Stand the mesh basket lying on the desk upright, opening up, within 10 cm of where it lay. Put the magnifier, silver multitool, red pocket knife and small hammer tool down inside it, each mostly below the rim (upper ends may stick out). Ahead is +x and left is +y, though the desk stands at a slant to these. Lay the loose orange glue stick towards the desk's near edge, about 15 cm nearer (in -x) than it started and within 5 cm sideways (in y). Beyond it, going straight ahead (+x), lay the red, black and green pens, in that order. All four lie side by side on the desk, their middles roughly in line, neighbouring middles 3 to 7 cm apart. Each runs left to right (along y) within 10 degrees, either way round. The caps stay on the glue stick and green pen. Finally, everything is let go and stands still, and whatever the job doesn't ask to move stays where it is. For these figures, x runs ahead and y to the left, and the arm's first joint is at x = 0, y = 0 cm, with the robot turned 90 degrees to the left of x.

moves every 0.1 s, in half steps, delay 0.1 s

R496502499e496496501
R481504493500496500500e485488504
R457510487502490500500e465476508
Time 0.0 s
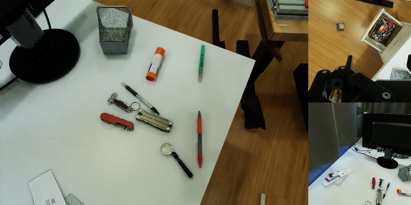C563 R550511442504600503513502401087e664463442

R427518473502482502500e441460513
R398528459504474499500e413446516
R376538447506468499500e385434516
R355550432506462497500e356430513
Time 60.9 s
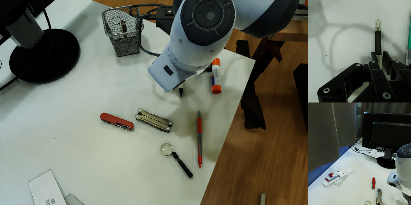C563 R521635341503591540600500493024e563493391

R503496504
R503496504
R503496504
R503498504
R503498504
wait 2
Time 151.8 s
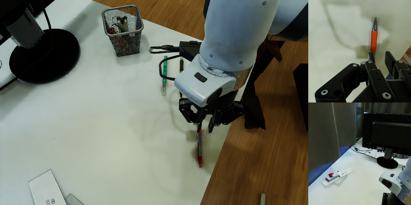C563 R531631296501598481600498492025e563493391

R488534486497498505500
R488530486497500505500
R488524486495500507500
R488520486495500507500
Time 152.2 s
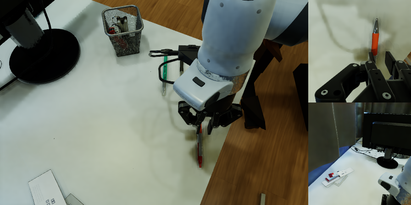C563 R531633296501598481600497492025e562495390

R490516487495498507500
R490514487497500505500
R490514489497500505500
R491514491
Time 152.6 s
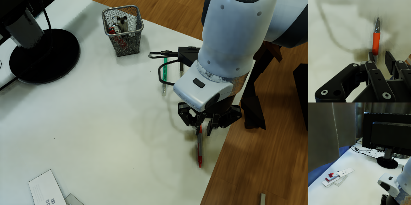C563 R531634295500598481600498493025e563495390

R493512493
R497506494
hold
hold
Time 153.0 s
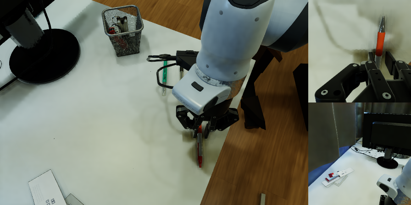C563 R530636294499598479600500493025e562497389

R500496502
R501496504
R501498504
R501498504
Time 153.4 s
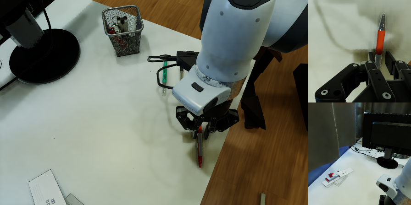C563 R530635294499598479600500492025e562497389

R501498504
R501498504
R501498504
R503498504
R503500504500500500474
R503500504500500500474
R503500504500500500478
R503500504500500500488
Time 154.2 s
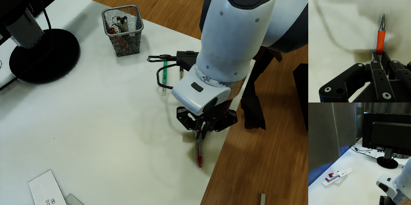C563 R530635294499598479600500492010e562497389

R504462510500500500491
R502426514500500500491
R505420544500498500491
R510426575
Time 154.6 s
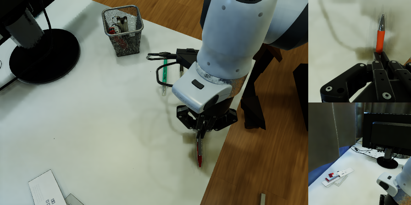C563 R529632294497598479600501492008e563495390

R518442600
R520462614
R522476614
R524484612
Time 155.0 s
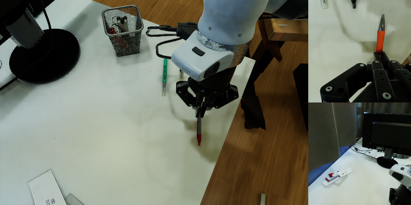C563 R528625306497598480600501491008e564485397

R523486583
R523484579
R521482582498494498491
R518482590498494498491
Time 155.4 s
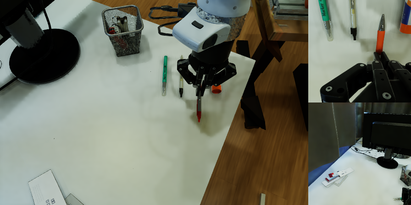C563 R530625319498598480600500490008e564479403

R516484574
R513498571498494500491
R514508563498494500491
R513518559498494500491
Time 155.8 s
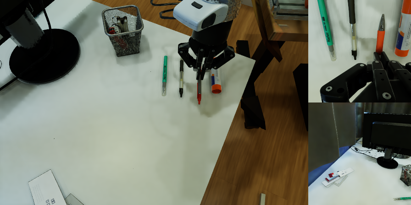C563 R532625332499598481600499490008e564475408

R508518553496494501491
R504522536496494503491
R501522518496494503491
R501524504498494502491
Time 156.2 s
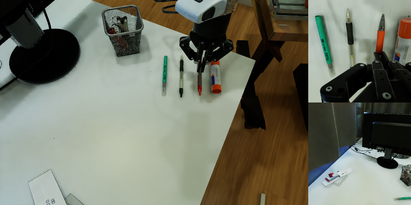C563 R533629339499598480600499490008e563475410

R501526496498494500491
R502526489498494500491
R498524488496494501491
R496524486496494501491
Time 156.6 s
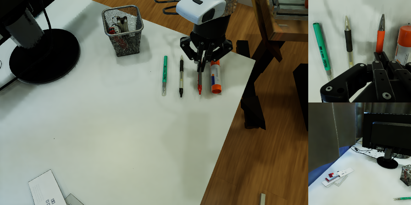C563 R533632340499598481600499491008e562477408

R494526487496494503492
R492524487498494502492
R492520485498494502492
R491514483498494502492
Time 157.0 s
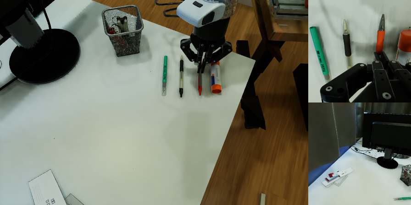C563 R534634341499598481600499491008e562478407

R489510482496496503492
R489508483
R491508483
R494508487
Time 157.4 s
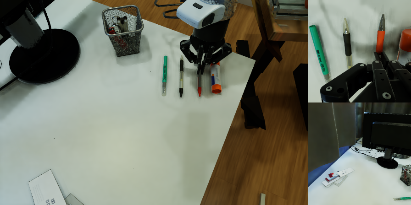C563 R533634340498598480600500491008e562479407

R494508491
R497506494
hold
hold
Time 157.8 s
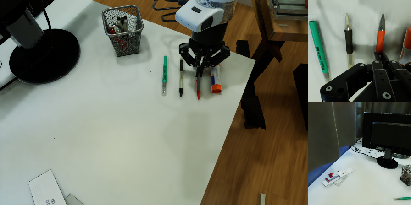C563 R533635339498598479600500493008e561480406

hold
hold
hold
hold
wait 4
